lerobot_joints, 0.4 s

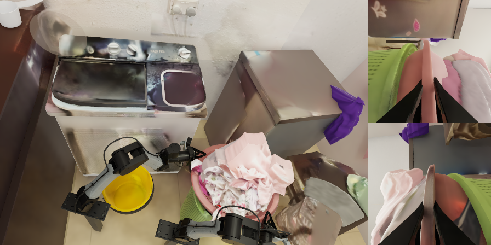R joints -92 118 49 77 -88 101, 157 -601 659, 100 -7 1, 1 7 -100, 15. L joints -46 131 73 57 21 -91, 377 -248 643, 39 -92 -1, 3 0 100, 17. Camera -245 -96 1707, 60 -1 -80, 23 -96 18
{"right_j1.pos": -91.8, "right_j2.pos": 118.3, "right_j3.pos": 48.6, "right_j4.pos": 77.0, "right_j5.pos": -87.9, "right_j6.pos": 101.3, "right_grip.pos": 15, "left_j1.pos": -46.3, "left_j2.pos": 131.5, "left_j3.pos": 73.3, "left_j4.pos": 57.3, "left_j5.pos": 20.6, "left_j6.pos": -91.0, "left_grip.pos": 18}

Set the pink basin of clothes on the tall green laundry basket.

{"right_j1.pos": -92.1, "right_j2.pos": 121.8, "right_j3.pos": 46.8, "right_j4.pos": 79.5, "right_j5.pos": -87.9, "right_j6.pos": 97.0, "right_grip.pos": 55, "left_j1.pos": -46.3, "left_j2.pos": 131.4, "left_j3.pos": 73.2, "left_j4.pos": 55.5, "left_j5.pos": 21.1, "left_j6.pos": -90.8, "left_grip.pos": 58}
